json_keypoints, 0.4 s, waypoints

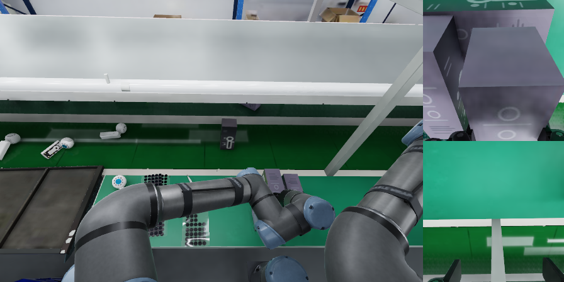R 266 -739 386, 42 0 -91, 0 100 0, 88. L 276 -342 193, 58 0 -82, 0 100 0, 63. Camera -96 -56 932, 67 -3 -75, -1 -100 2
{"right": {"points": [215.5, -738.9, 494.5, 266.3, -792.7, 385.7, 266.5, -685.1, 385.8]}, "left": {"points": [206.8, -341.3, 291.5, 276.1, -300.2, 193.3, 275.8, -383.5, 193.5]}}

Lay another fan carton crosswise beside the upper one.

{"right": {"points": [215.4, -739.2, 494.5, 266.2, -792.9, 385.7, 266.5, -685.3, 385.9]}, "left": {"points": [210.6, -343.6, 275.8, 280.0, -321.6, 177.9, 280.0, -365.3, 177.8]}}
